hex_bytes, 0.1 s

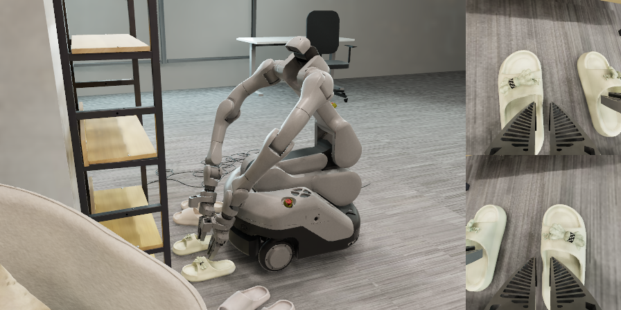R -160 1101 1801, -17 93 -32, -43 22 87, 26. L -107 1098 1645, -33 93 14, -22 -22 95, 26. Base. Head 0 43. Camera 1174, 0 34 94, 100 0 0

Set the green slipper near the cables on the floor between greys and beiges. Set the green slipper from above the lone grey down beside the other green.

81380975B800800800C6C8207F3756800800800C64800800800800800
